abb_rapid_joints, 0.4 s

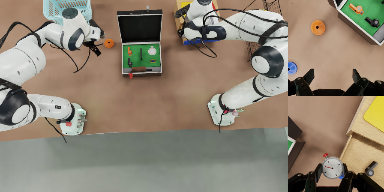R joints 17 2 9 -136 1 145 -3, 472 -284 158, 9 6 -99, 48 -88 -1, 52. L joints -12 -19 -20 -147 -8 129 27, 362 309 216, 0 0 -100, -79 -61 0, 89. Camera -156 16 1217, 20 0 -98, -6 -100 -1
T_ROB_R: MoveAbsJ [17.3,1.8,9.2,-135.9,1.0,145.3,-2.8], vmax, fine, tool0;
T_ROB_R: g_MoveTo 51.8;
T_ROB_L: MoveAbsJ [-12.0,-18.5,-19.5,-146.7,-7.5,129.3,27.1], vmax, fine, tool0;
T_ROB_L: g_MoveTo 89.4;

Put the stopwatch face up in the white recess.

T_ROB_R: MoveAbsJ [21.1,-4.9,14.4,-142.0,-3.2,144.2,26.1], vmax, fine, tool0;
T_ROB_R: g_MoveTo 11.6;
